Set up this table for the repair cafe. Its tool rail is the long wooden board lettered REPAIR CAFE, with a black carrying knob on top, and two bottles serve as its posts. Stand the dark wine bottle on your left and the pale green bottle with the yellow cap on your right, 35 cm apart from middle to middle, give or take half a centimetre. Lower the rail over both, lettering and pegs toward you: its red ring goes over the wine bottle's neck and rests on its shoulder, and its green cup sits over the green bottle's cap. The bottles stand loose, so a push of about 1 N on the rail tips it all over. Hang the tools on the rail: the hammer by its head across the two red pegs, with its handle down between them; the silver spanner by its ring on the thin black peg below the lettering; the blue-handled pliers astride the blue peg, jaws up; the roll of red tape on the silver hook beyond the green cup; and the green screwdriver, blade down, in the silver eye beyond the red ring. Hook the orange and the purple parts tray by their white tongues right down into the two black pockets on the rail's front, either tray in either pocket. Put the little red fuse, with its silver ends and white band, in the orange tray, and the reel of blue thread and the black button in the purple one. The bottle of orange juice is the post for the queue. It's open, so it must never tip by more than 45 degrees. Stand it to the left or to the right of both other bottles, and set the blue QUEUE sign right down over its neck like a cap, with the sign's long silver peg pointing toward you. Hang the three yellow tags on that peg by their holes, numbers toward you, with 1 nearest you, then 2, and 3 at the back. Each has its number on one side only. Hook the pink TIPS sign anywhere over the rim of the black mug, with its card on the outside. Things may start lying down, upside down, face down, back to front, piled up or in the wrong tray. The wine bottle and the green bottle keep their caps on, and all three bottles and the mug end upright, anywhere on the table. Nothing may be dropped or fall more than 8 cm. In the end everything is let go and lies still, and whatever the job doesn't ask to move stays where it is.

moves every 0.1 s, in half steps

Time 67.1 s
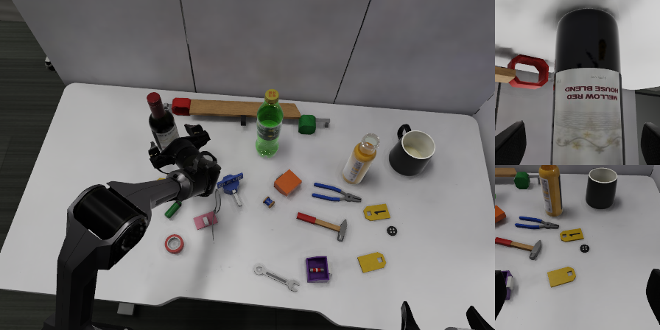C563 R584673271507548587600498492100 L457707375455551573415499448085

L511470474
L508474479
L506476479
L506476479
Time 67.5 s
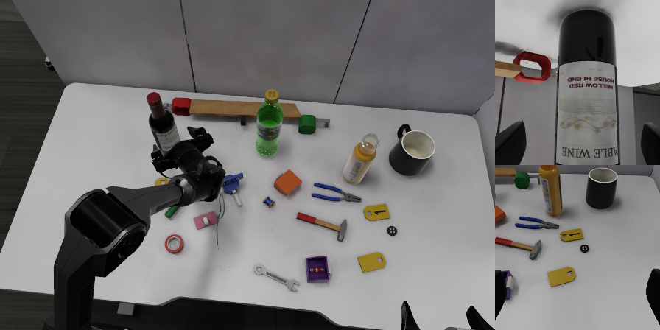C563 R584673271507548587600498492100 L459704372454550573415499448085

L506476481
L504478481
L504478483
L504478483
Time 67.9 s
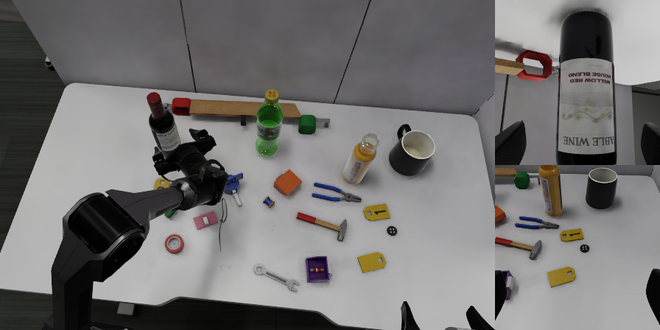C563 R584673271507548587600498492100 L461702369454550573415499448085

L502480486
L501484490
L497486494
L495486495
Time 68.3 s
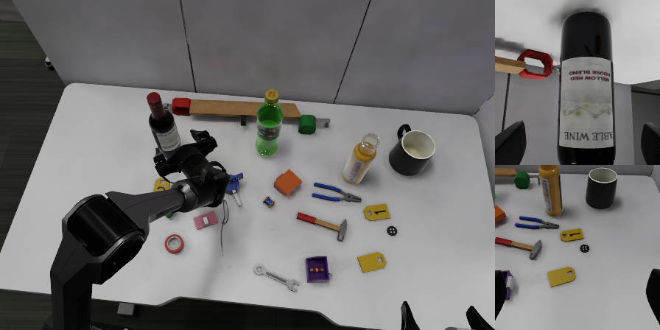C563 R584673271507548587600498492100 L461702368454550573415499448085

L496486497
L496488497
L498490498
L500494498
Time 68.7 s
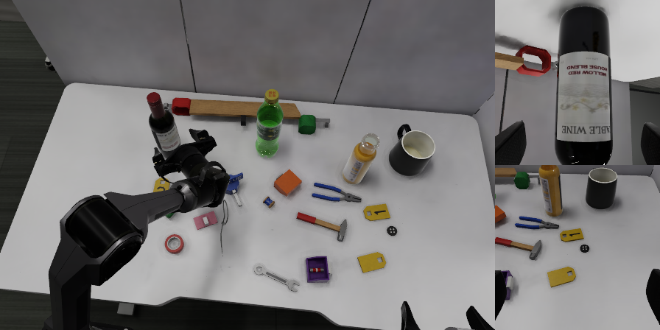C563 R584673271507548587600498492100 L461700368454549574415500447085

hold
hold
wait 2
L526480481500510498500
L550460464500520500500
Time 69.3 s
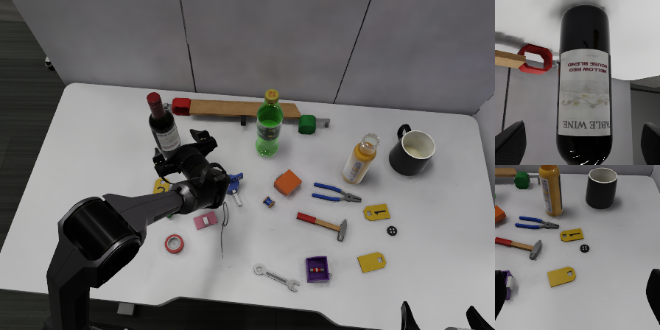C563 R584673271507548587600498492100 L463698366455549575414500449085

L591454455500532500500
L618456458500540500500
L633468464500544500500
L642476473500546500500
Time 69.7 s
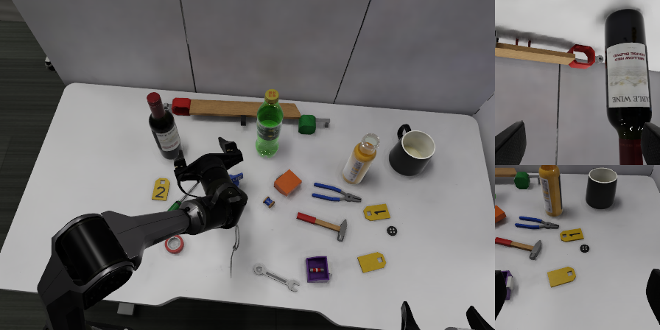C563 R584673271507548587600498492100 L481691359472549583405499469085

L651482484500548498500
L656488491500550498500
L646504508500550500500
L638514524500550502500
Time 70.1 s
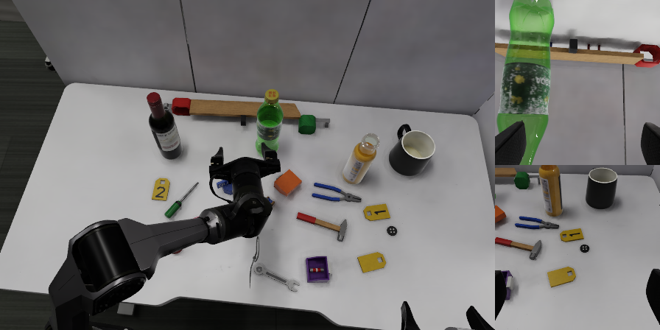C563 R584673271507548587600498492100 L504690357495550587400500494085

L602522540500540502500
L572526548500532502500
L539520538500520500500
L517512526502510500500
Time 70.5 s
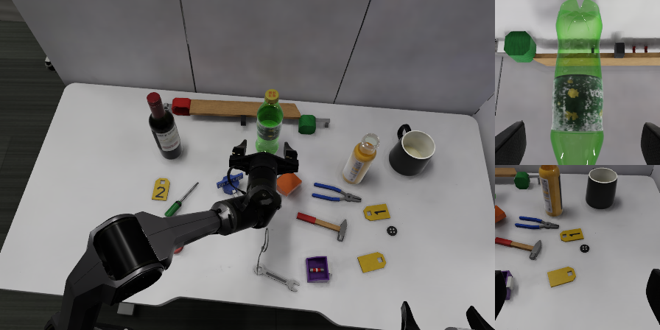C563 R584673271507548587600498492100 L514693362508550586400499509085

L508504515
L509502511
L509502509
L509504509
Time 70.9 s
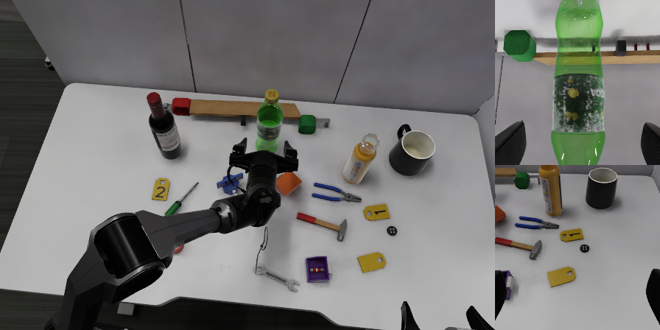C563 R584673271507548587600498492100 L515694363509550586401499511085

L507502507
L503502506
L500500504
hold
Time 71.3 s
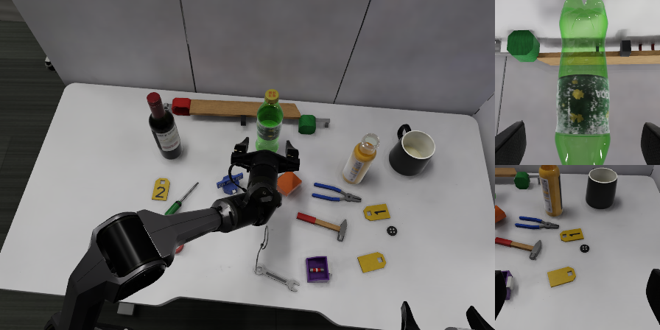C563 R584673271507548587600498492100 L516694364510550586401499512085

hold
hold
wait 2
L503514522
L506526546
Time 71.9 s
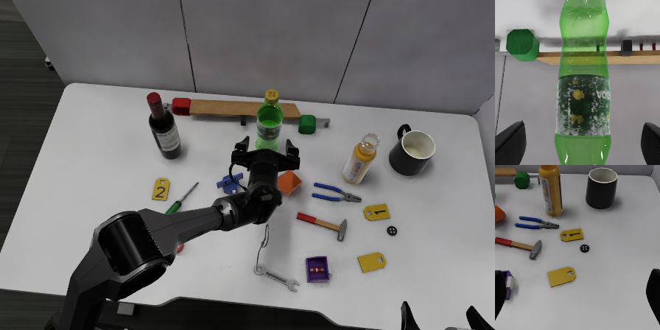C563 R584673271507548587600498492100 L516695365510549586401500511085

L507536562
L506540570
L505534562500500502500
L507528556
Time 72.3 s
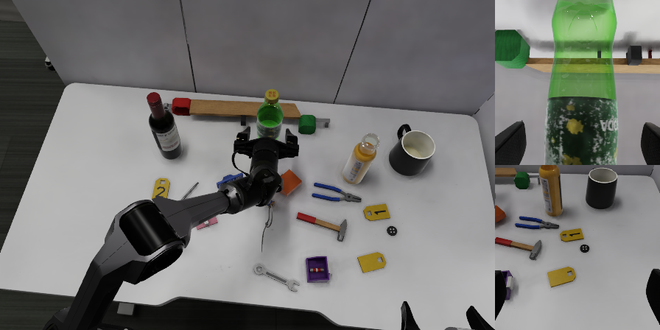C563 R584673271507548587600498492100 L517702377509550586400501510085

L505520540
L505514528
L502512520
L502510518
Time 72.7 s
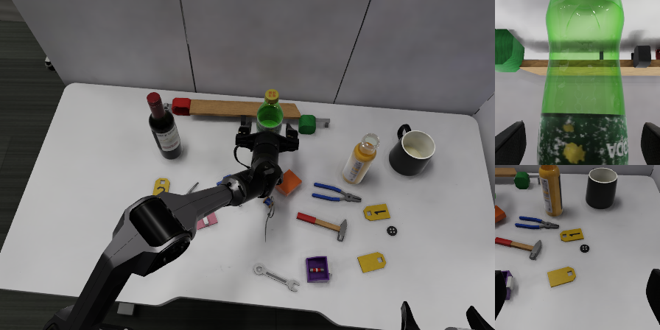C563 R584673271507548587600498492100 L517704382509549587401500511085

L501506510
L500504504
hold
hold
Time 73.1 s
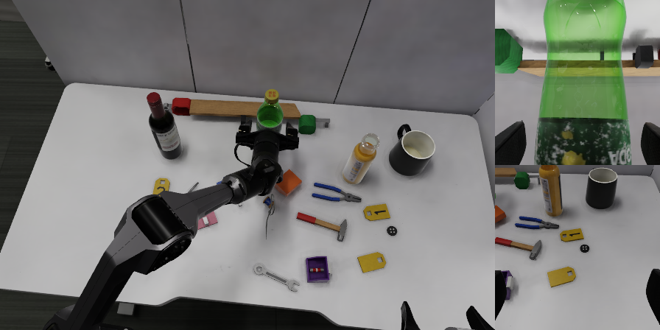C563 R584673271507548587600498492100 L518705383509549587401500511085

hold
hold
L500502498498498500463
L500500498498498500463
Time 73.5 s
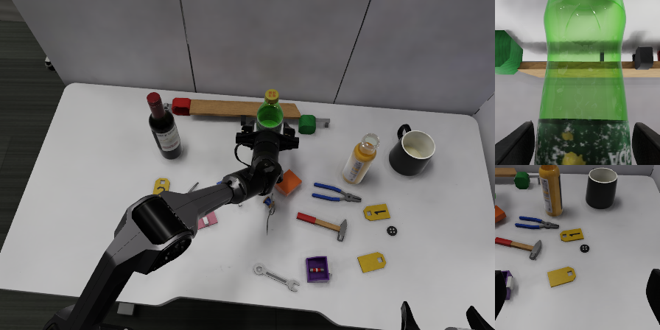C563 R584673271507548587600498492100 L518705383509550586401500511065

L500500498498500500477
L498500500500500500492
L500500500500500500494
L500500500500500500494
L498500500500500500494
L498476498500500500504
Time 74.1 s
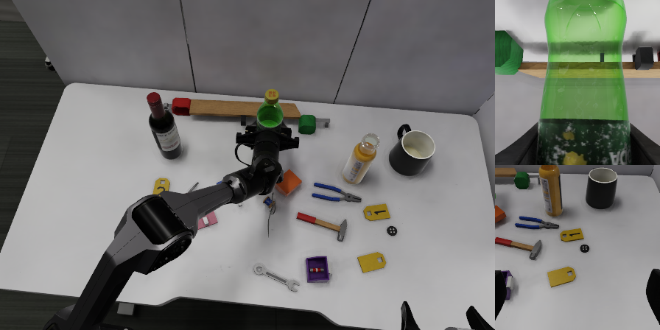C563 R584673271507548587600498492100 L518705383509550586401500510055

L498450498502500500500
L500430498
L500410500
L502412504508500497500
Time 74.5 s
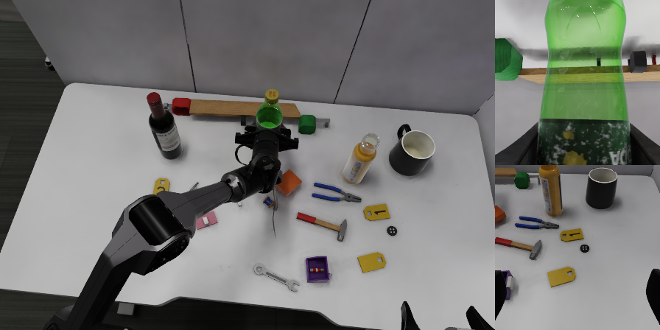C563 R584673271507548587600498492100 L517704382508555583401497511055

L503416506509498495500
L505424507511498495500
L505430507511500495500
L507434507511500495500
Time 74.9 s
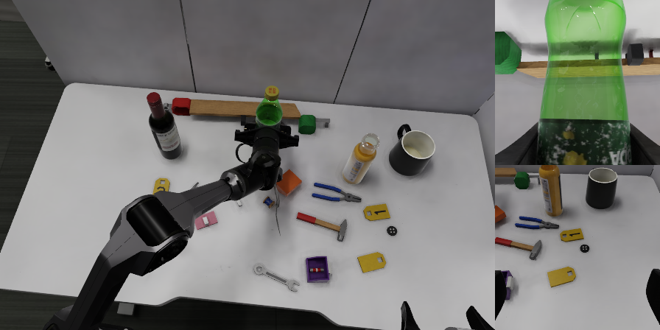C563 R584673271507548587600498492100 L517702382507555583401497510055

L507434507511500495500
L507442505511500495500
L504460503508500497500
L504482500
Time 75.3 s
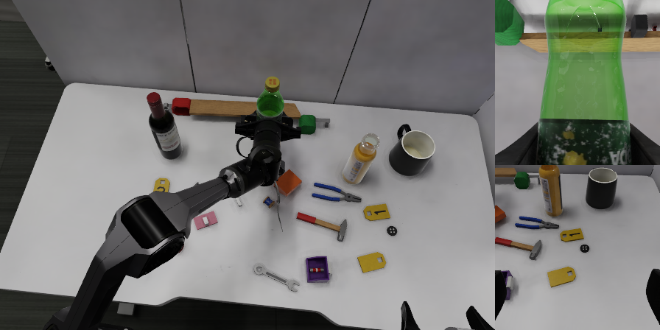C563 R584673271507548587600498492100 L517694383508551586400500510055

hold
L502504500
L500504500
L500504502
L500504500
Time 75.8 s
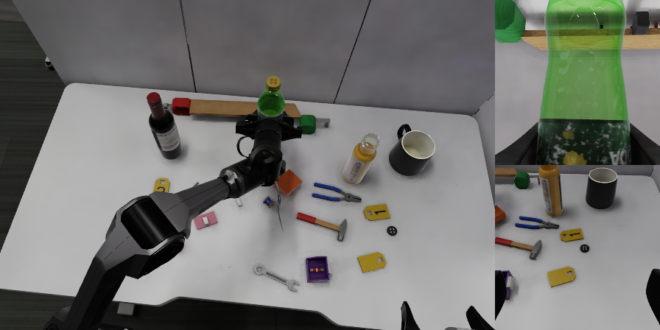C563 R584673271507548587600498492100 L518694383508550586400499510055

L500504500
L500504500
L500504500
L500504500
hold
L518480496500508500500
L537456489500516500500
L576464483500524498500
L610480475500532496500
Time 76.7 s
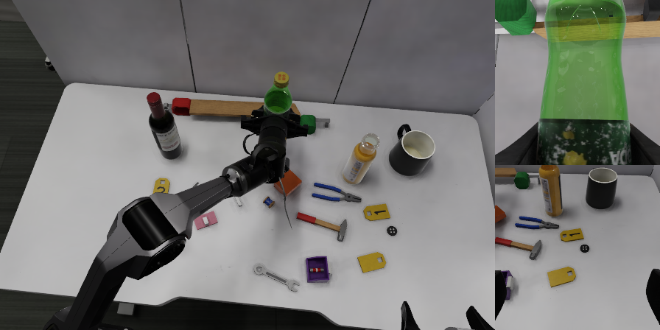C563 R584673271507548587600498492100 L523689382513549586401498516055

L616512474500534496500
L610546475498534498500
L576564483496524498500
L545564490496518498500
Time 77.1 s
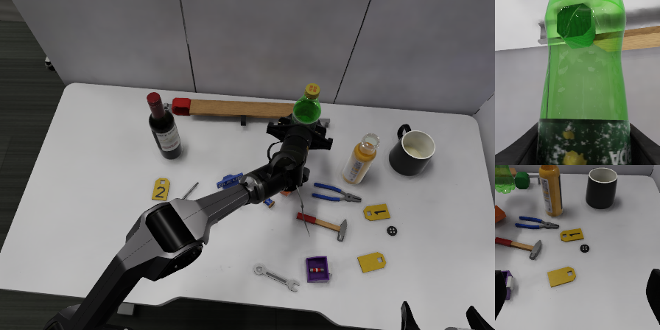C563 R584673271507548587600498492100 L539696378526550582405498531055

L522536497498510496500
L512510501500506496500
L506498501499504494500
L506496501
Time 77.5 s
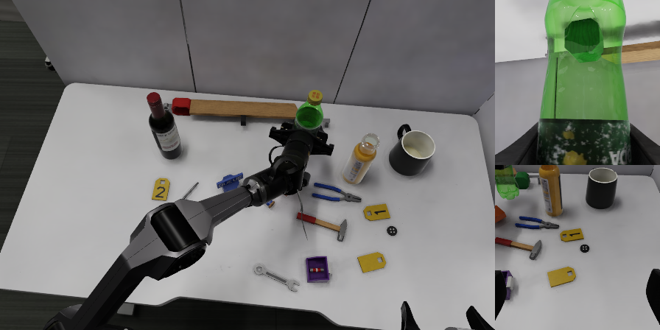C563 R584673271507548587600498492100 L540699378528551582406498533055

L506496501
L504496502
hold
hold
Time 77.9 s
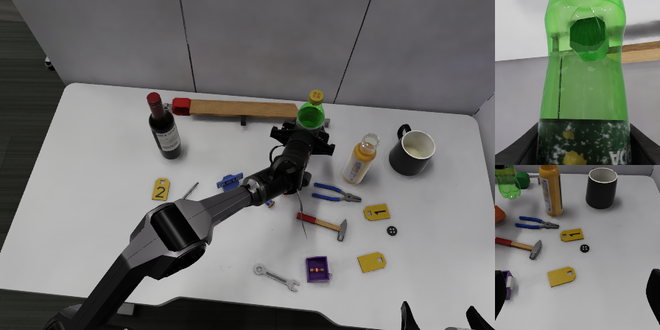C563 R584673271507548587600498492100 L541699378530550581406499535055

hold
hold
hold
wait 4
L500508500
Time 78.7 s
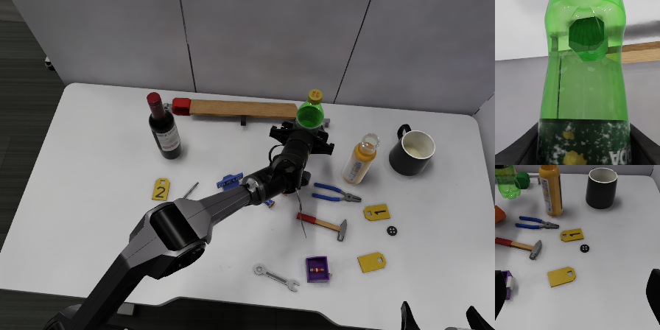C563 R584673271507548587600498492100 L541699378530550581406499535055

L500520500
L502526500
L502530502
L502530502
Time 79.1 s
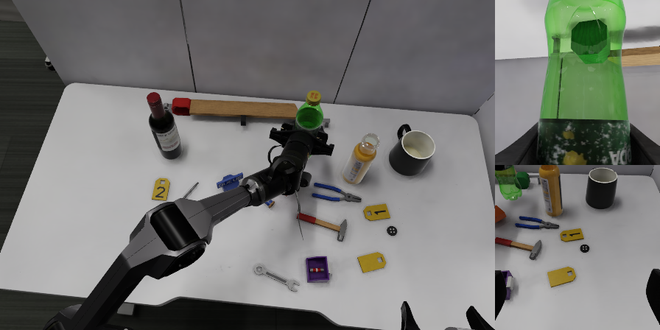C563 R584673271507548587600498492100 L541701378531550581406502534055

L500530502
L498530502501500506500
L498528502
L498524502
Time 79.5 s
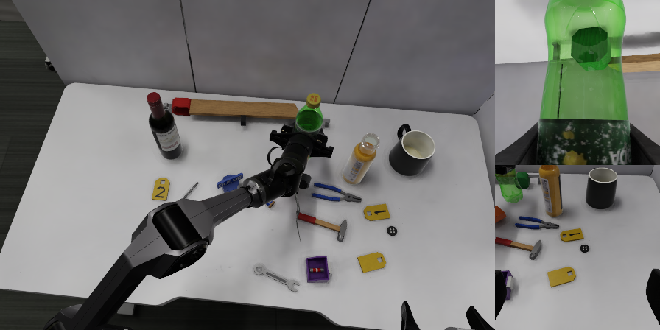C563 R584673271507548587600498492100 L541703378530550581406502534055

L498520500
L498516500500500504526
L498516500500500504526
L498514500500500504516
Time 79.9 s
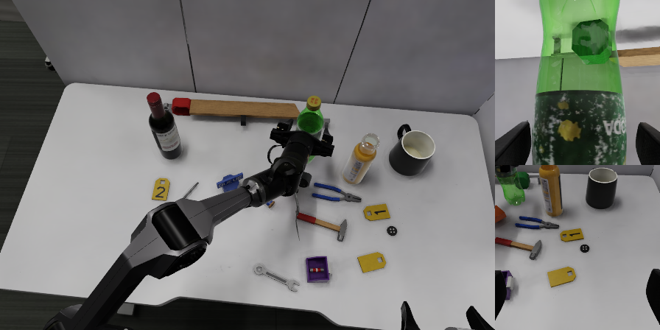C563 R584673271507548587600498492100 L541700379531548582406502535078

L498526498497500506500
L496538498495498507500
L496536497495498507500
L496532497497500506500
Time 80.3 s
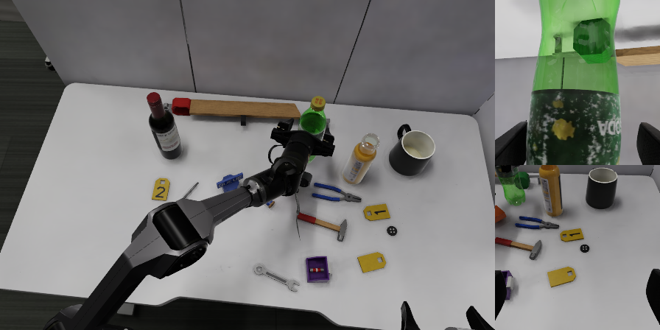C563 R584673271507548587600498492100 L542702379531548582406501535079

L489518479497498504500
L481502462
L480484450
L484466450
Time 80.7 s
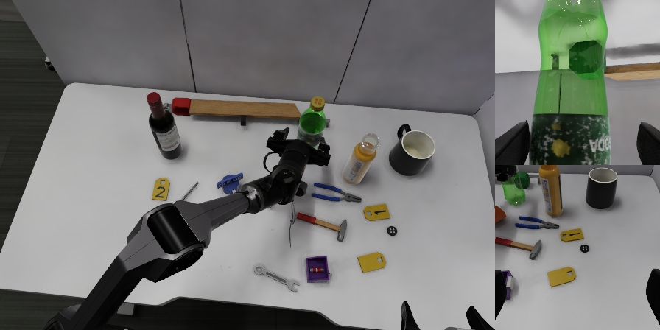C563 R584673271507549587600498492100 L539704373530551581406500535079

L487462455
L490470471
L491476475
L491480477
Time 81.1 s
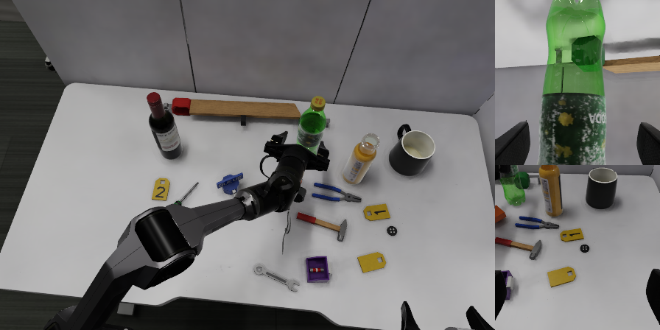C563 R584673271507549587600498492100 L537700368530551581406500535079

L491480477
L493480479
L494480481
L494482481
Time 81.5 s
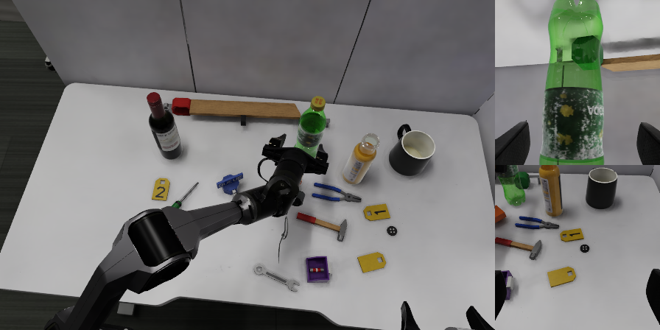C563 R584673271507549587600498492100 L536698366530551581406500534079

L494482481
L496484482
L497486488
L497488492
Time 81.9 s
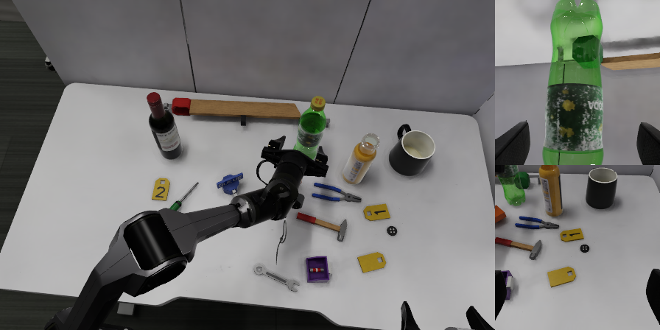C563 R584673271507549587600498492100 L536697364530551581406500534079

L498490496
L498490496
L500490496
L500490496
L500492496
L500496498
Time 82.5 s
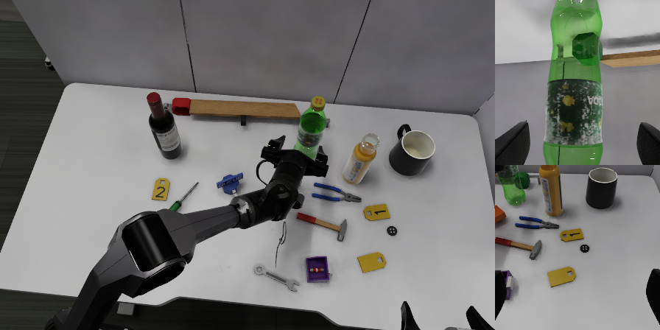C563 R584673271507549587600498492100 L535696363530550581406500534079

hold
hold
hold
L512510517498500500520
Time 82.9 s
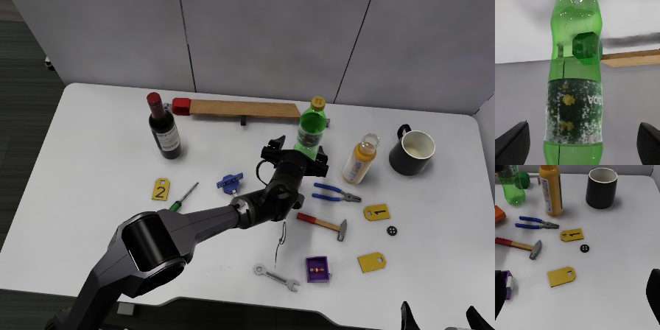C563 R584673271507549587600498492100 L536696363530550581406500534084

L524520531500500500520
L530530547500500500510
L525542557
L519542556
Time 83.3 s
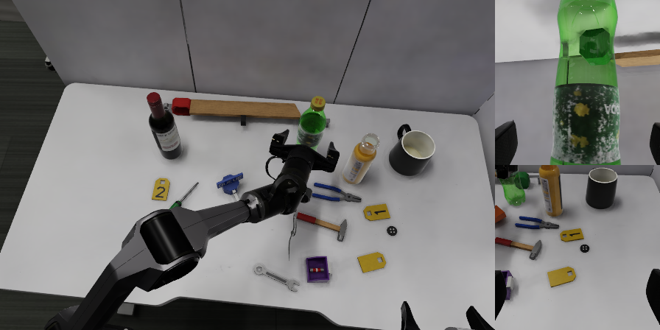C563 R584673271507549587600498492100 L541699369530549582406500534098

L514536551
L513528539
L511520527
L511516521
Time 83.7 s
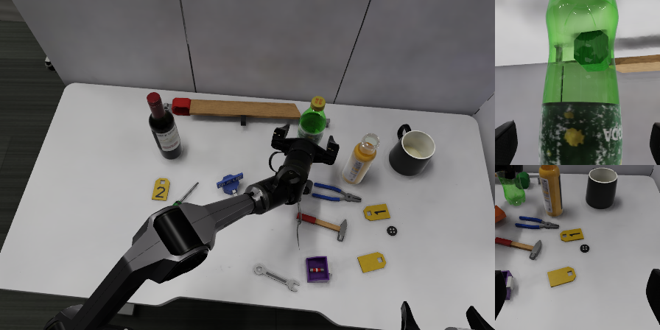C563 R584673271507549587600498492100 L542703375528549582406499533098

L508516519
L506516519
L504516520
L504514516
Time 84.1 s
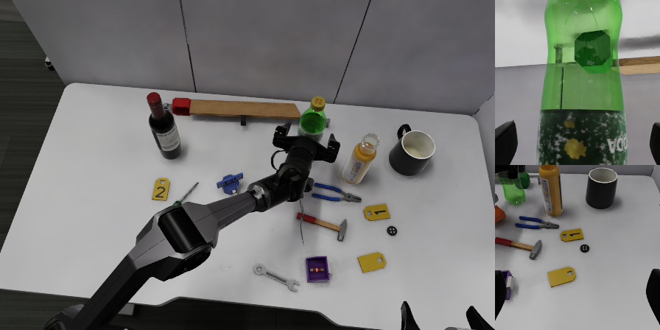C563 R584673271507549587600498492100 L542704377528549582406499533098

L503510512
L503510508
L503508508
L503508506
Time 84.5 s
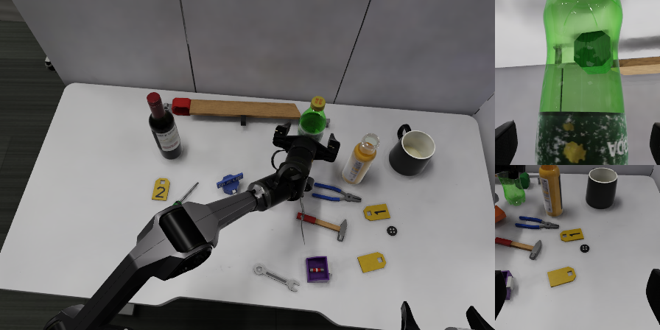C563 R584673271507549587600498492100 L543704378528549582406499533098

L503508506
L501508506498502500460
L500504504498502500460
L500502502500500500464
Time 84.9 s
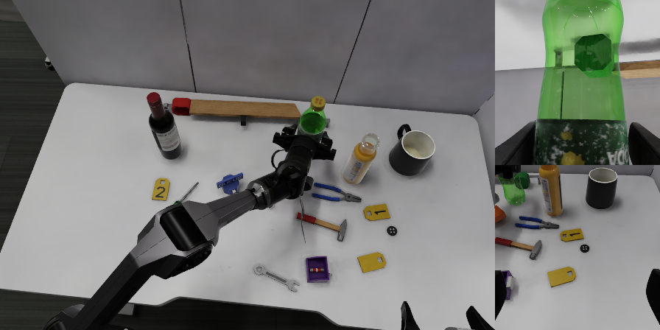C563 R584673271507549587600498492100 L543705378529550581406500534062

L500500500500500500483
L498500500500500500492
L498500500500500500494
L498500500500500500494
L498500500500500500494
L498490500500500500504
L500478500
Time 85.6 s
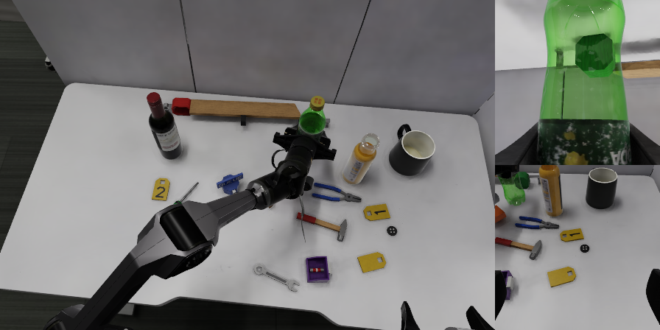C563 R584673271507549587600498492100 L543705378530550581406499534055

L496480500
L490482503
L486484504
L486484504
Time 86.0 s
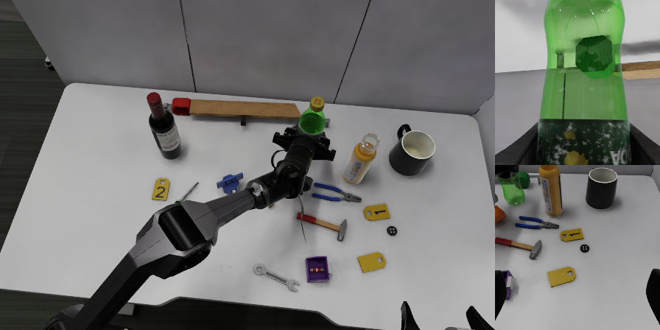C563 R584673271507549587600498492100 L543705378530551580407500536055

L486484504
L490484503
L491488505
L493492505
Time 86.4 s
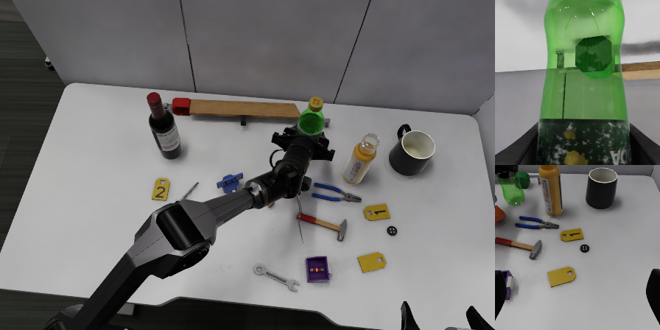C563 R584673271507549587600498492100 L542705378531551580407500536055

L493494505
L493496505
L493496505
L493496505
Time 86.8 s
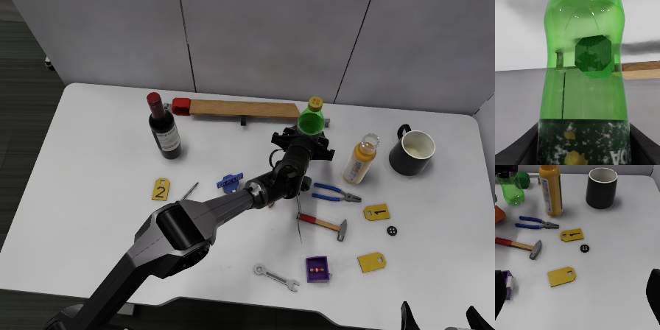C563 R584673271507549587600498492100 L542705378531551580407501535055

L493496505
L492496503
L492496503
L492496503
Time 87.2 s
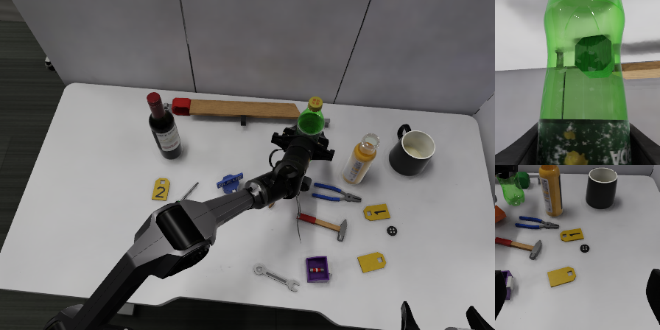C563 R584673271507549587600498492100 L542705378531550581407500536055

L495496505
L494496503
L494496503
L494496503
L496496502
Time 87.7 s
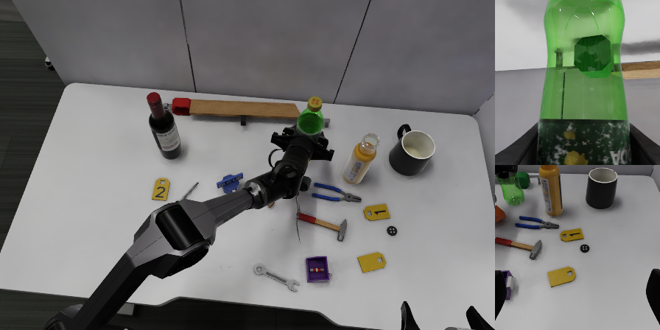C563 R584673271507549587600498492100 L542705378531551581407500536055

L496496502
L498496502
L498498502
L498498502
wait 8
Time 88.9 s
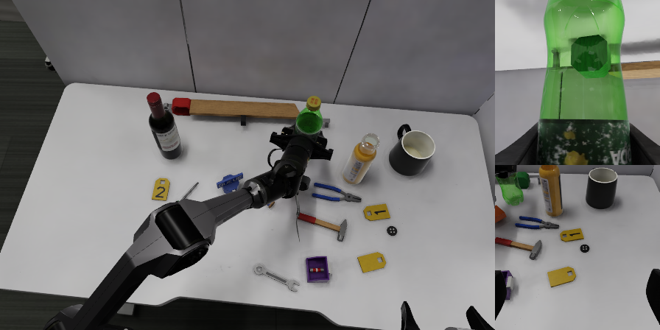C563 R584673271507549587600498492100 L541705378530551581406500535055

L502498500502500500514
L502498500502500500506
hold
L506498497
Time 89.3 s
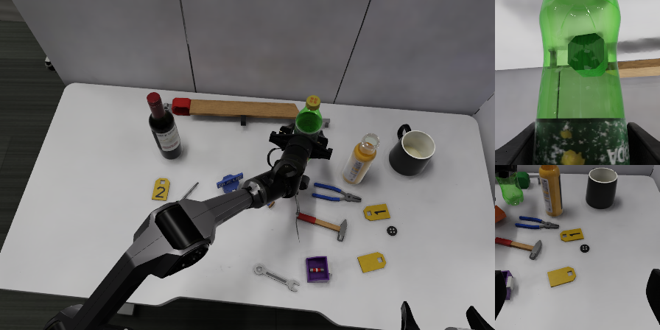C563 R584673271507549587600498492100 L541705379529550581406499534061

L506500497
L506500497
L504500498
L504500498500502498538
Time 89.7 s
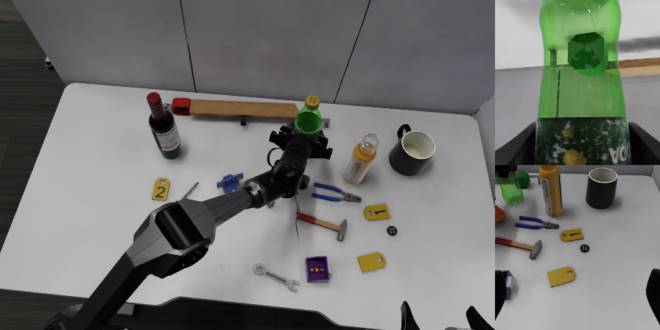C563 R584673271507549587600498492100 L541705379529550582406499534068

L504502498500502498538
L504502498500502500525
L502504496498502500506
L502504496
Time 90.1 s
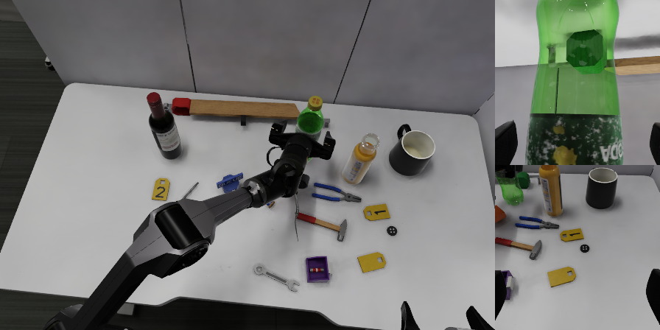C563 R584673271507549587600498492100 L540704379529549582406500534098

L502504496
L502504498
L496504486
L491502475496500502500
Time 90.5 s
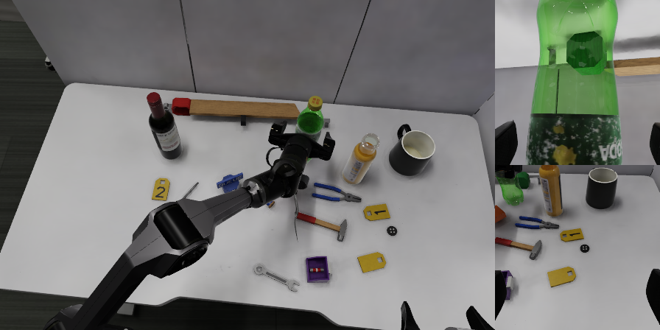C563 R584673271507549587600498492100 L540705378529550581406500534098

L490494469
L494486466
L500482464
L498482466
